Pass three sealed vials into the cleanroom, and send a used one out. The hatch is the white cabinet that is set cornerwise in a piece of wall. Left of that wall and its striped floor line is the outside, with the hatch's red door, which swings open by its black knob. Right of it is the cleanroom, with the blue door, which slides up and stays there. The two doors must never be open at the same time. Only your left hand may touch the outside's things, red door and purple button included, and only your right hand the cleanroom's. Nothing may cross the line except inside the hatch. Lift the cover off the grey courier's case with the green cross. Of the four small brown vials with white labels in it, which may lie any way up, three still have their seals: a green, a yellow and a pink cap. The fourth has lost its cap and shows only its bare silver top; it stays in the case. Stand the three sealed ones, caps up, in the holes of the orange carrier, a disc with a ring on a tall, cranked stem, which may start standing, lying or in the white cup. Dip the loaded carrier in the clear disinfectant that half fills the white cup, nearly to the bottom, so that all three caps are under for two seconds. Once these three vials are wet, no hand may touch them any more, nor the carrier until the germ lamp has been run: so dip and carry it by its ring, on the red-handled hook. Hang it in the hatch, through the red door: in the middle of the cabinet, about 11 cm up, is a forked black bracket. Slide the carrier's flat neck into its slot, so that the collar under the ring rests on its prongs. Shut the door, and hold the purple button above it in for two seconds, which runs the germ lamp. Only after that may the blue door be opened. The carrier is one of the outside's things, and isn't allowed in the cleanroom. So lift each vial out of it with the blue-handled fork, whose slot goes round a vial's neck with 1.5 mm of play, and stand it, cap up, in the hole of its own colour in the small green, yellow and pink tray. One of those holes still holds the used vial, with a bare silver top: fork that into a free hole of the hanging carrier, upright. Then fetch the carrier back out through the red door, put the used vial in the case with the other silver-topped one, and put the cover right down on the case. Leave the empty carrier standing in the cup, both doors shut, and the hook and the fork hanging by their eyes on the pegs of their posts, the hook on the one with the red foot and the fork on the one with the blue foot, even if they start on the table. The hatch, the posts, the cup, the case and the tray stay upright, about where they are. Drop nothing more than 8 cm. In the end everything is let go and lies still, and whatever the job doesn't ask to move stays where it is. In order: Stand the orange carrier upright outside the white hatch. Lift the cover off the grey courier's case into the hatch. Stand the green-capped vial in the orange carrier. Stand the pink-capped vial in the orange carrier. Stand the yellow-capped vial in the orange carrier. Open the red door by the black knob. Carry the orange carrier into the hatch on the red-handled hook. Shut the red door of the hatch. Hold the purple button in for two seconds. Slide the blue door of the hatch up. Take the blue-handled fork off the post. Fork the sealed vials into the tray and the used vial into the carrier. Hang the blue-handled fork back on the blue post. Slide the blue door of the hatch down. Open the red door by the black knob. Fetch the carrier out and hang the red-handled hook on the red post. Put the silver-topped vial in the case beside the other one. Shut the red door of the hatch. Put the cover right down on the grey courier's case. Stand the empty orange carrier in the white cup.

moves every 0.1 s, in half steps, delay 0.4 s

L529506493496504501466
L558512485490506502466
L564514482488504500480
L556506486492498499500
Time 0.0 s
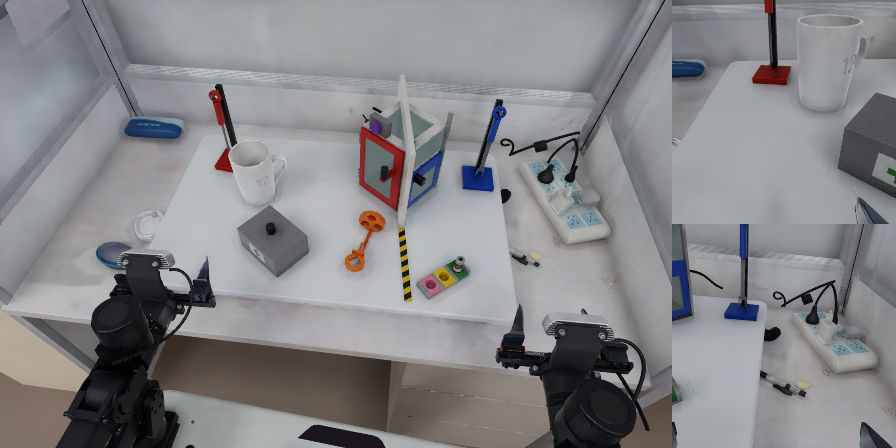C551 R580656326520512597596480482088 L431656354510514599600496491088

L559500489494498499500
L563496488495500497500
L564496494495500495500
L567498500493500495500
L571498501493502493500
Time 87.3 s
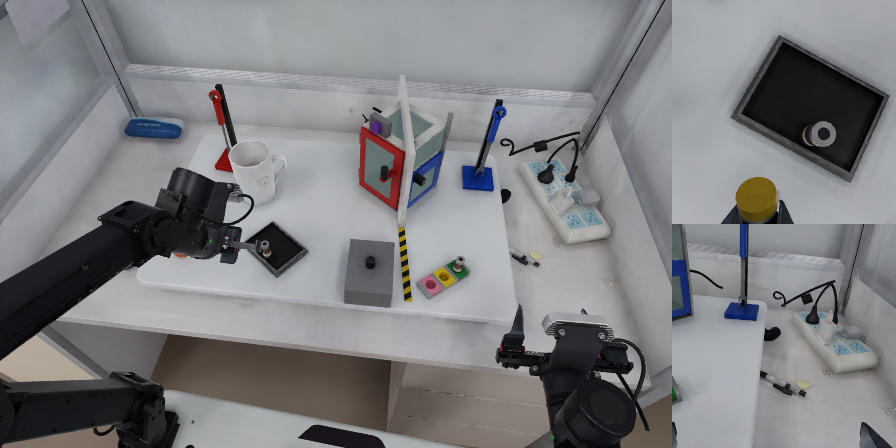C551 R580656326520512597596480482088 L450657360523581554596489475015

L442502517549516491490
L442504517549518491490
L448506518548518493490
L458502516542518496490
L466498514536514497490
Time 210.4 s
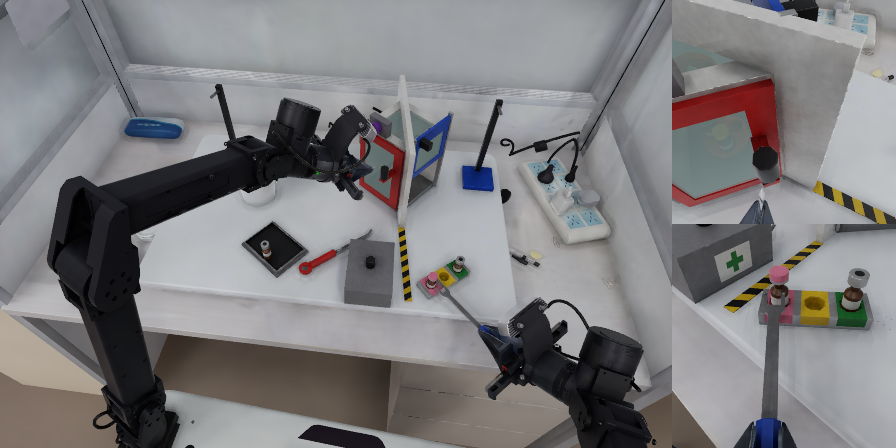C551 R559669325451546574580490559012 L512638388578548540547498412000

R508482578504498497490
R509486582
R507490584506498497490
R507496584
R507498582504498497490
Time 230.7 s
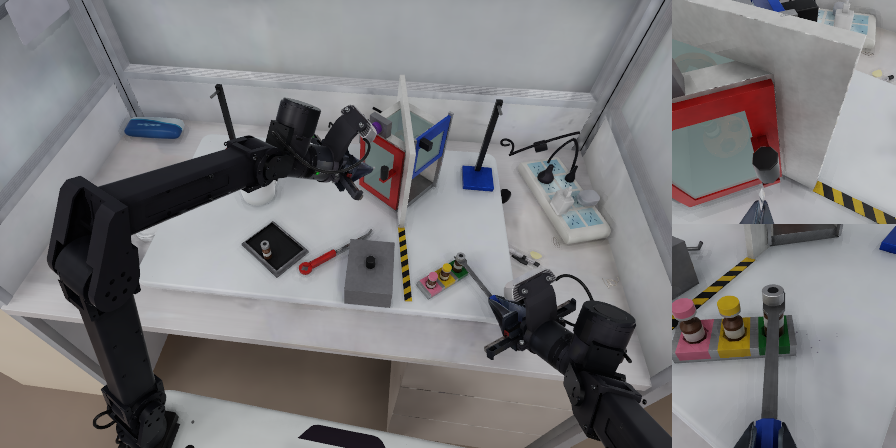C551 R566670338464545581588489546012 L512638388578548540547498412000

R486490566500482502490
R488494547502486502490
R489488549506486499490
R485490562506482499490
R487490551506486499490
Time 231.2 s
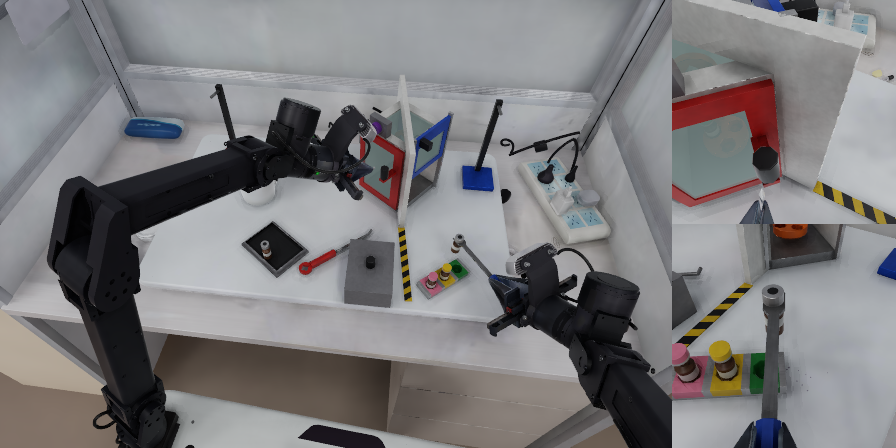C551 R565664346460547579587491549012 L512638388578548540547498412000

R487490549504486501490
R485492560504482501490
R488492547504486501490
R488494545502484502490
R485492554502482502490
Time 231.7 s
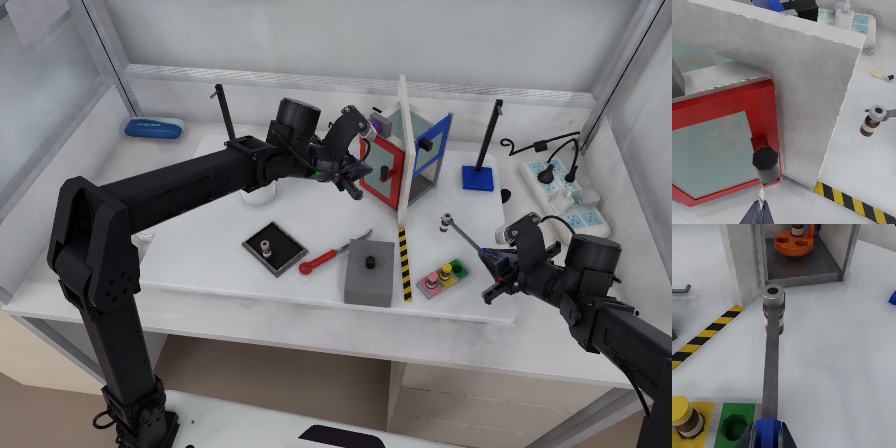C551 R564664360453547575581491557012 L512638388578548540547498412000

R486496543502486502490
R484496533500488502490
R484496533500488502490
R485494531502488502490
R488496523500490502490
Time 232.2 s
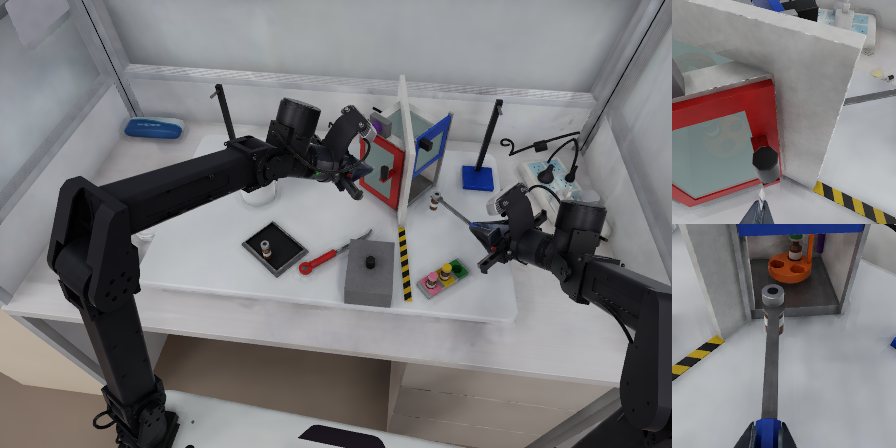C551 R562663373447546571576490564012 L512638388578548540547498412000

R490496510500492502490
R487496506500494502490
R483494507500494502490
R483494509
R485496509
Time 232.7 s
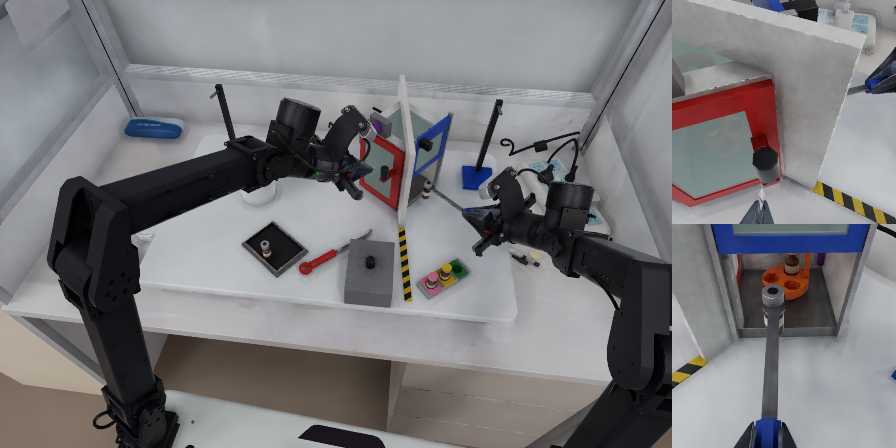C551 R561663382443546568573490568012 L512638388578548540547498412000

R487496508
R488496510
R493496507
R498496502
R500496500
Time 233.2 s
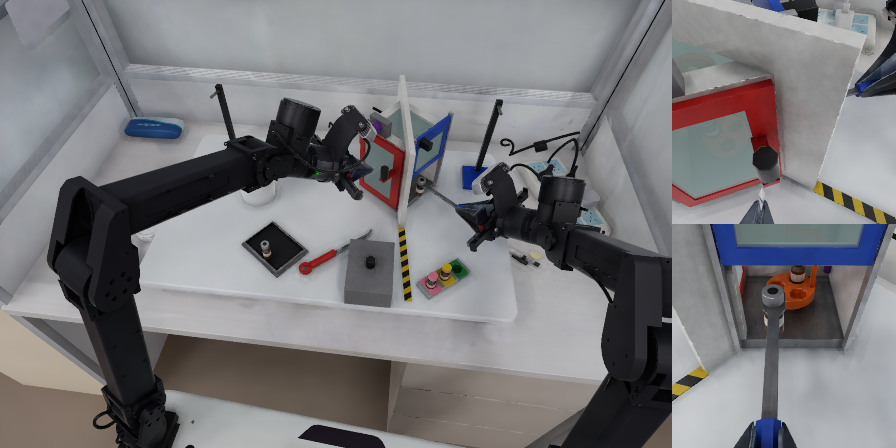C551 R558663384441546567571490570012 L512638388578548540547498412000

R500494500
R500494500
R500496500
R500496500
R500496500
R500496500
R500496500
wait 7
R488498512
R474498527
R468504534
R474512533
